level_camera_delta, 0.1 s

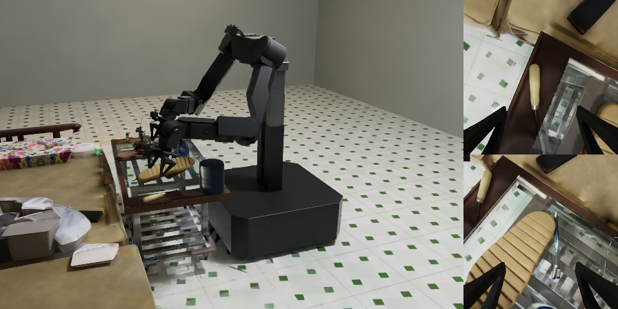R -324 628 1906, -34 83 -45, -81 -1 59, 79. L -300 669 1652, -37 91 -16, -67 -14 73, 79. Base. Camera 794, 0 34 94, 100 0 0

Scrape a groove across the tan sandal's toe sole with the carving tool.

R503495498499499500501 L502499498499500500501
